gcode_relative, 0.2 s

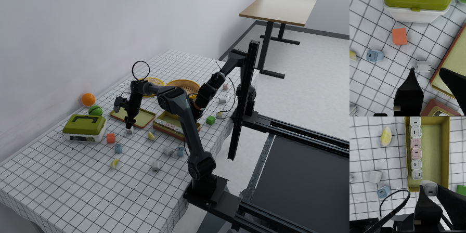R 169 45 90, 30 -7 -95, -9 -99 4, 29. L 453 160 67, 27 14 -95, 45 -89 0, 59. Camera -213 932 875, 37 -70 -61, -88 -47 1

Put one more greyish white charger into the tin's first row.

T1 G91 G1 X-3.3 Y3.6 Z-7.8 A0.1 B0.0 C0.7 S17.2
T2 G91 G1 X0.2 Y0.3 Z-1.4 A0.1 B0.1 C0.0 S59.7
